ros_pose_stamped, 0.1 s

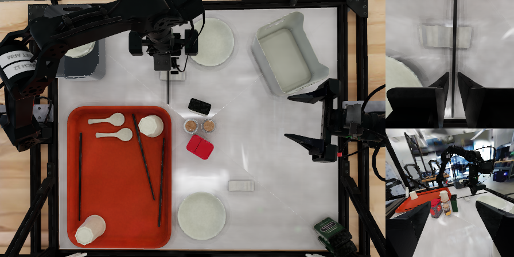R 31 -215 173, 15 99 -6, 97 -16 -17, 79. L 230 79 20, -3 0 -100, 1 100 0, 13. Camera 6 -9 697, 0 3 -100, -1 -100 -3
right_pose: {position: {x: 0.0307, y: -0.2154, z: 0.1732}, orientation: {x: -0.591, y: -0.426, z: -0.481, w: 0.488}}
right_gripper: {position: 0.0786}
left_pose: {position: {x: 0.2302, y: 0.0791, z: 0.0198}, orientation: {x: -0.003, y: -1.000, z: 0.000, w: 0.017}}
left_gripper: {position: 0.0131}

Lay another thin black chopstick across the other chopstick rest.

right_pose: {position: {x: 0.0308, y: -0.2154, z: 0.1730}, orientation: {x: -0.591, y: -0.427, z: -0.481, w: 0.487}}
right_gripper: {position: 0.0798}
left_pose: {position: {x: 0.2198, y: 0.0809, z: 0.0407}, orientation: {x: 0.000, y: -1.000, z: 0.001, w: 0.015}}
left_gripper: {position: 0.0120}
